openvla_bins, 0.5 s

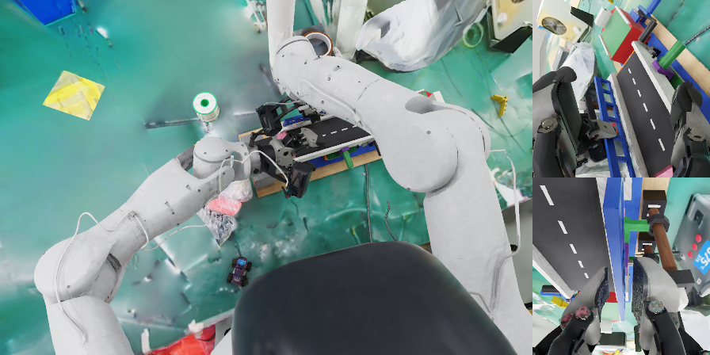R 115 -164 945, 20 19 96, -32 -91 25, 19. L 114 -58 855, 92 -13 36, -13 78 62, 70. Camera 1044, 0 -22 -98

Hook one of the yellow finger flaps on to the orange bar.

124 124 110 128 128 128 39 153 128 146 107 147 99 149
